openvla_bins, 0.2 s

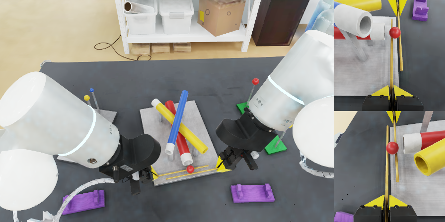R 144 148 612, -44 74 50, -20 -63 75, 3. L -39 169 598, 49 50 71, 21 73 -65, 4. Camera 592, -1 -66 -75

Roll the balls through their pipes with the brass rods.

128 125 127 128 128 128 0 128 128 127 128 128 128 0
